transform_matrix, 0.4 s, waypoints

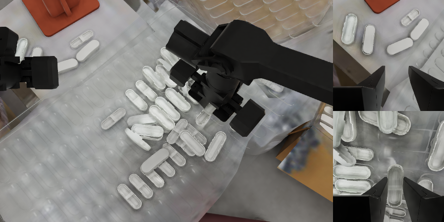R 249 -137 95, -3 7 -100, -78 -63 -2, 17. L 394 216 100, 42 -27 -87, -25 -95 18, 29. Camera 7 -19 829, 32 -4 -95, -17 -99 -2
right matrix: 0.631 -0.775 -0.031 0.249 -0.772 -0.631 0.073 -0.137 -0.076 -0.022 -0.997 0.095; gripper: 0.017
left matrix: 0.873 -0.249 0.420 0.394 -0.141 -0.952 -0.272 0.216 0.468 0.178 -0.866 0.100; gripper: 0.029

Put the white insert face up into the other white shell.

right matrix: 0.740 -0.650 0.174 0.231 -0.651 -0.628 0.426 -0.099 -0.168 -0.429 -0.888 0.148; gripper: 0.014
left matrix: 0.834 -0.195 0.516 0.327 0.133 -0.837 -0.531 0.175 0.536 0.511 -0.672 0.151
